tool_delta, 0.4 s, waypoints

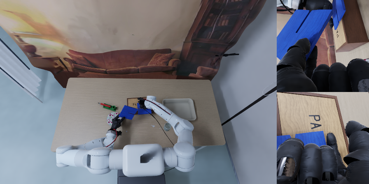R -4 1294 651, -61 23 76, -15 -97 18, 33, tips 4 -129 190, 5 -169 193, -6 -135 119, 4 -134 105, 26 -135 103. L -124 1219 467, 72 -44 53, -30 50 81, 6, tips 25 144 185, 23 161 180, -2 143 106, 14 142 90, 39 133 86. Camera 1410, 0 87 50, 100 0 0

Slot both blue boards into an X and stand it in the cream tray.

R503512466496498500503i500500500m500500500 L500500500500500500494t500500500i500500500
